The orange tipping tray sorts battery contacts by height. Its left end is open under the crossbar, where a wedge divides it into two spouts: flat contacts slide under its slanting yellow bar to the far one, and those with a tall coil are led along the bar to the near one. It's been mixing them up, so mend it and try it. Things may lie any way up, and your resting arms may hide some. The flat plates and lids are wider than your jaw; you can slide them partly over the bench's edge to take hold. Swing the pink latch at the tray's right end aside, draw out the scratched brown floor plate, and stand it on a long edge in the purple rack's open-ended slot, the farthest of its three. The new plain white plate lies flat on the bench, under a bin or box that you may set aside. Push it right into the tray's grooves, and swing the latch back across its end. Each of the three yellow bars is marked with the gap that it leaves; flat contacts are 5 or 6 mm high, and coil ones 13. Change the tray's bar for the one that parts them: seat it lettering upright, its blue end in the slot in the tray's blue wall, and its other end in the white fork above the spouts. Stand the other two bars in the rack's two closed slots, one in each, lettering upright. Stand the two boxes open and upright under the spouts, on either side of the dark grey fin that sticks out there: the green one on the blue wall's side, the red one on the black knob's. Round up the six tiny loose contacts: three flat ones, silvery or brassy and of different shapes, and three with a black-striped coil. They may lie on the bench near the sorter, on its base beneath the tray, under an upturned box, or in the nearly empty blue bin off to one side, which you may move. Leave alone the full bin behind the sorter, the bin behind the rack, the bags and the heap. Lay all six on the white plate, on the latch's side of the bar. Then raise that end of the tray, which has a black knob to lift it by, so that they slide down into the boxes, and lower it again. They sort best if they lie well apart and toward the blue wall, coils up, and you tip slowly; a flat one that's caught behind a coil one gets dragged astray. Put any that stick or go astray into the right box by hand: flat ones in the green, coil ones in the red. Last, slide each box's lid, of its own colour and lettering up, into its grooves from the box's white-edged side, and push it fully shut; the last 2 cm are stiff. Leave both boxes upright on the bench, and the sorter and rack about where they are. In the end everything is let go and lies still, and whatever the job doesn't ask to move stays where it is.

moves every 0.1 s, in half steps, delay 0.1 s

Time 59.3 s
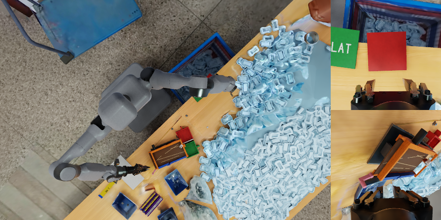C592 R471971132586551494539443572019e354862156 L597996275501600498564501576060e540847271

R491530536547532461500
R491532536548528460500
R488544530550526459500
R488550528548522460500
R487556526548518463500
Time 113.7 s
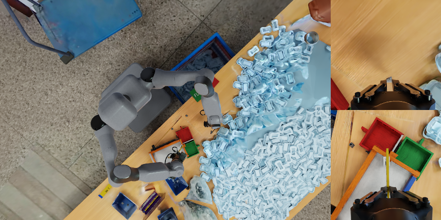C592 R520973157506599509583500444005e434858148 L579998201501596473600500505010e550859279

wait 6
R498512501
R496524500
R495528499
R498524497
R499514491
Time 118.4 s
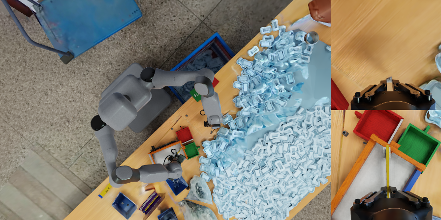C592 R516982150505600507581500442005e434861146 L579998201501596473600500505010e550859279

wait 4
R498496497
R496490493
R492492491
R491498489497500502496
R490502487
R490502487
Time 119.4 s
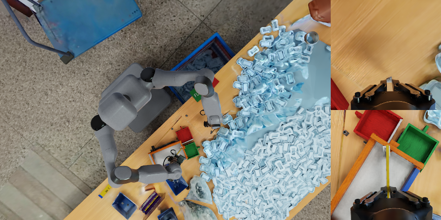C592 R516980149505600507581500442005e433860146 L579998201501596473600500505010e550859279

R490504487498500504496
R491502489
R494502494
R494502494
R496502493
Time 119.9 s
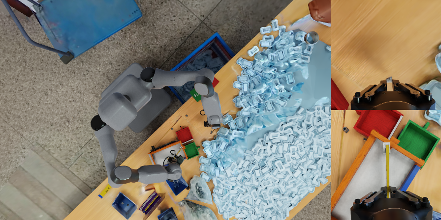C592 R515980148504600506581500442005e434859147 L579998201501596473600500505010e550859279

R496502493
R494502494
R494502494
R496502493
R496502493
R494502494
R494502494
R496502493
R496504493
R494504494
R494504494
R494504494
R494508494493500504496
R494512494486500508496
R494514494486500511496
R494514494487500510496
R496512493489500509496
R496514493494500506496
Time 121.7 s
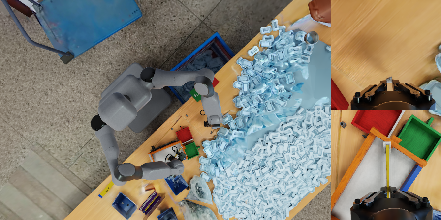C592 R515982148498600497582500442005e439858150 L579998201501596473600500505010e550859279

R496514493
R497512495
R497508495498502501514
R496504493498502501512
R495504496498500501509
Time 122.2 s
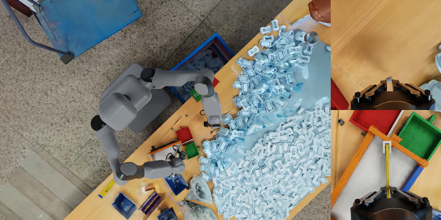C592 R515984148497600495582500442010e441859151 L579998201501596473600500505010e550859279

hold
hold
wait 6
R501482502 L490486492500498500490
R502464503 L479474484500496500490
R480444489 L454448462500494500490
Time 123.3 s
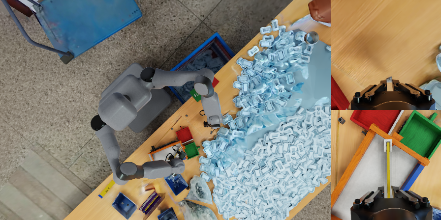C592 R514981147496600495582500442015e437857151 L578995199501596473600500507010e548856277

R452434477502502499500 L433430449500490500490e456444473
R416442456 L413426431499492498490e443434455
R395454448502502499500 L407434429501492497490
R381468444502504499500 L398448425500492500490
R382474446 L396454422500492500490
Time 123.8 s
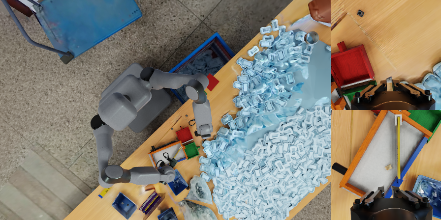C592 R493968136497600495580500440015e417849150 L557979183504596473598501518010e537845268

R378484447502502499500e390484502 L392462422500492500490e432462428
R380488445503504498500 L392466420499494498490e435470429
R379494444502504499520 L394474419501494497490
R381500444502504499520 L393478417502492499490
R381506444502504499527 L393482412499492498490e470512437
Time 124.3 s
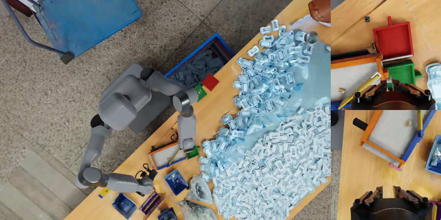C592 R465966122498600496579500439026e391848150 L532973166506596474597501526011e524839253

R382510442502504499517 L394488411499492498490e485526439
R383516443503504498510 L386506414499490503490
R383520443e405546507 L390516412498490501490
R384526441e412550508 L410536426497490499490e557606432
R388530440501504497500 L417550438498490504490e577636434
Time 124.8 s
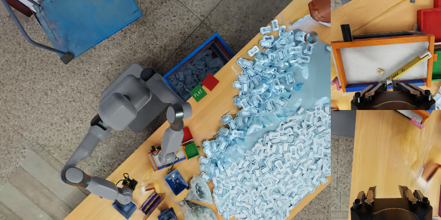C592 R434970107498600498578500437048e367856152 L507973145511596475593498536011e519848236

R387536439502506499500 L444558464501494506490
R388540440502506499500 L469556479500496507490
R388546440501506497500 L496548489e529568483
R391552441501506497500 L500542496e533568490
R398556444 L498524497501500502514
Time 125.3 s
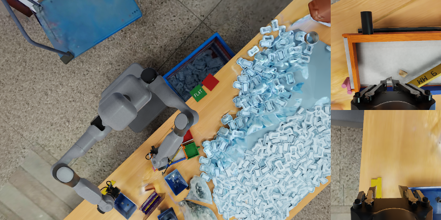C592 R405981093499600499576500435048e352867154 L498986138511596475592500539011e530870226

R401556447 L499508498500500500514
R428540461502504499500 L501498497500500500511e524534505
R452526473 Le529544506
R479510484 L496502500
R494502494
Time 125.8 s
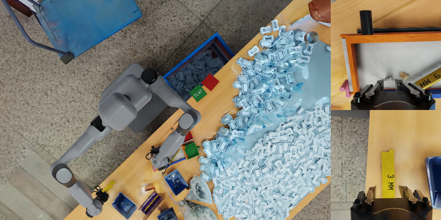C592 R387992083499600500575501434048e349875152 L498988138510596475592500539023e535878226

hold
hold
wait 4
R501488497
R501476497
R501464497
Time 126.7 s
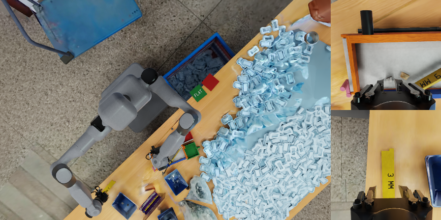C592 R387991083500600500575500434048e348875153 L498988138510596475592500539023e536879226

R502458499
R502492499
R503528501
R500540504
R501532502
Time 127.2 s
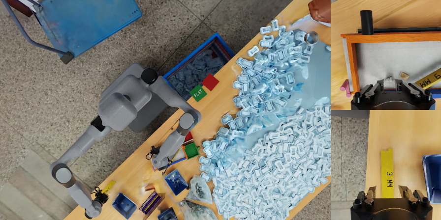C592 R387989083500600500575500434048e349873153 L498988138510596475592500539023e536879226

R501516497
R500506500
R501498497
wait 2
R501510497
R502522496
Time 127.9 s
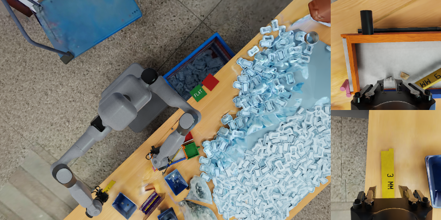C592 R387992083500600500575500434048e349876152 L498988138510596475592500539023e536879226

R502540499
R500548500
R498540501
R500530500
R501516497
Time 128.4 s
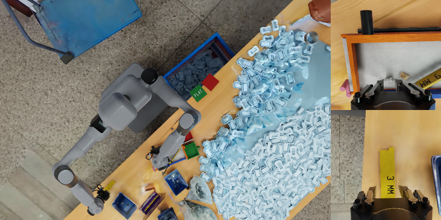C592 R387999082500600500575500434048e349880150 L498988138510596475592500539023e536879226

R498508501
R499502498
R500504500
R500504500500500500460
R500502500500500500460
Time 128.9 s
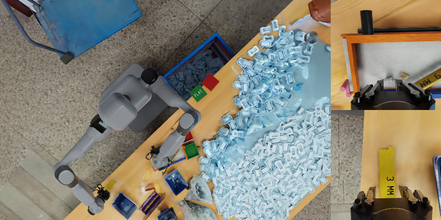C592 R387999082500600500575500434042e349882149 L498988138510596475592500539023e536879226

R500500500499500498463
R500500500499500498468
R499502503500500500468
R501502502500498500468
hold
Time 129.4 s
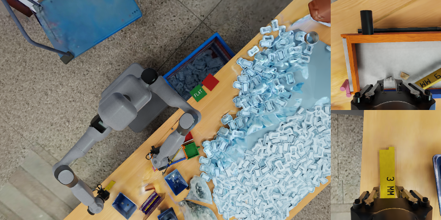C592 R387999082500600499575499434032e349881150 L498988138510596475592500539023e536879226

hold
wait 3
R499486503 L498484501
R499468503498496501490 L499470503
R502458503490474503490 L506446518498496501500e521490527
R501460509482452506490 L511432535501492502500e532488542
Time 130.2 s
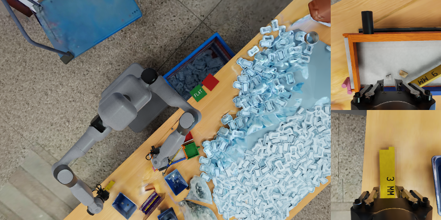C592 R387999082500600498578499438032e348878151 L499984139510596476592500540023e537878228

R501468518482440508490 L526446568502482508500
R500474523483434510490 L541464594503476510500
R501482525486434511490 L555484614508472509500
R501486525488434514490 L552494616508472509500
R500490523491432517490 L555504616507472508500
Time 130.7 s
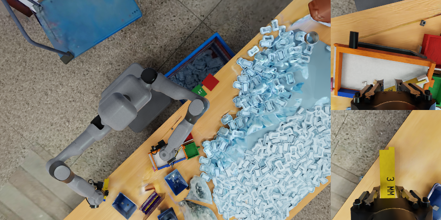C592 R386992085497598480599501490032e348865159 L509974159508598481581505558023e548874247

R500494523496432516490 L556510618507472508500
R498498520500434516490e527460507 L553518617509472507500
R498500517505434516490e541456499 L553522617509472507500e521492603
R492504518509432516490 L550530617509472507500e514494603
R496508516513434513490 L553534613509470507500
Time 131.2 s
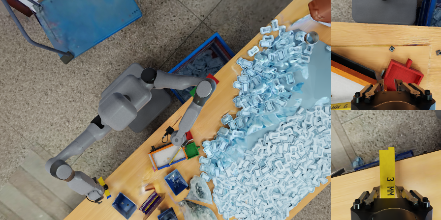C592 R385992090498597477585514551032e353856161 L524978189505599489563505578023e557875273

R493512511516436511490e556474476 L550544612509472507500
R495512508518436508490e574470468 L551548609509472507500
R490518506518436508490 L543550600508474505500
R491524508521438504490 L539552591508476505500e496518572
R495526503515452503490 L522540566506484503500e494506545
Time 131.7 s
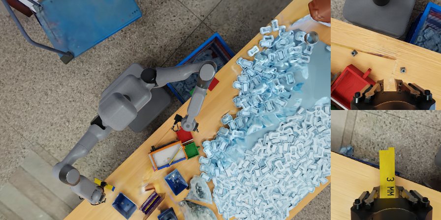C592 R384996094500600493538506592032e363854156 L537989215502600497541502591023e560880296

R495528496511466503490 L517524541504490502500
R501528497507482500490 L505510516
R501526495 L500504504
R502516496499500498517
R502504496499500498517
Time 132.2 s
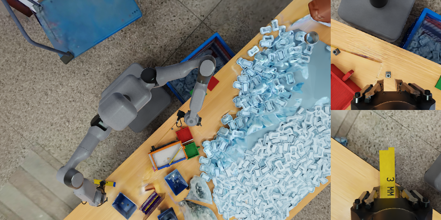C592 R383999095500600501517499598033e366858150 L540994223501600499536500593023e559881303

R501498495497500499515
R501498495498500501505
hold
hold
R502498496
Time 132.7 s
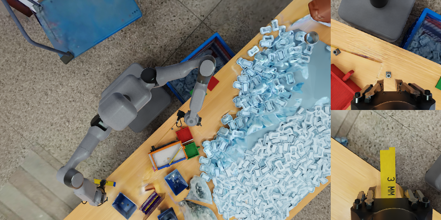C592 R383999094500600501518499598048e366859149 L540994222501600499536500593023e559881303

R502498496
hold
hold
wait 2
L500512500
L500524500
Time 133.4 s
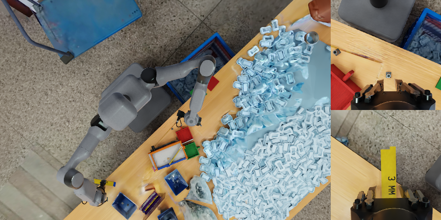C592 R384999094500600500517500598048e366859149 L540994222501600499536501593023e559882302

L498540504
L500548504
L500542504
L502532503
L503518501
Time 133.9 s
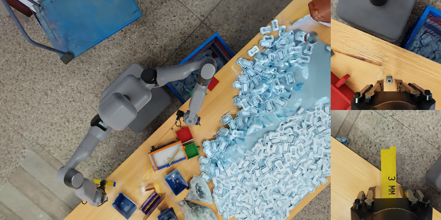C592 R384999094500600500517500598048e366859149 L539999222501600499536501593023e560884300

L503510501
L504504500
L503504501
L503502501500500500477
L503502501500500500477
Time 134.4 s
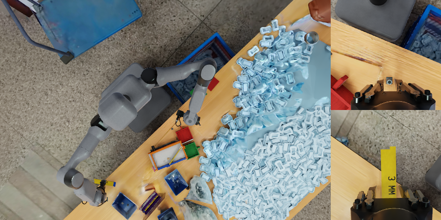C592 R384999094500600500517500598048e366859150 L540999223501600499536501593018e561885299

L502502499500500500487
L502500499500500500488
L503500501500500500488
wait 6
R500482500 L500486500
R500464500 L500470500
R491432505499514491500 L501460497
R482412513499528482500 L498460497
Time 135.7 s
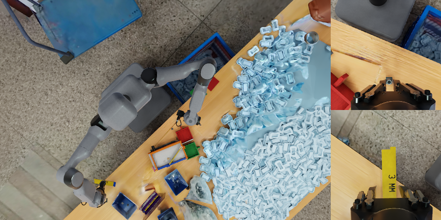C592 R384997094501600500520499598048e366855153 L540999223501600499536500593013e560884300

R470406513496544474500 L496476498
R466408518495556468500 L497490499
R464422521495558464500
R468432521496556461500
R471446522498554457500
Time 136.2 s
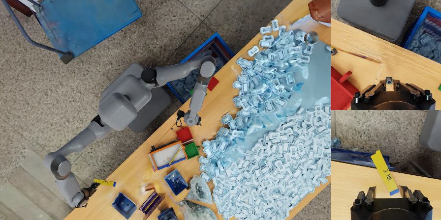C592 R377975097527596491559492580048e355844173 L540998222501600499536501593013e559883302

R473454521497554455500
R474464520496552454492
R478470522496550454492
R480480521497548451483
R482486520498548450487
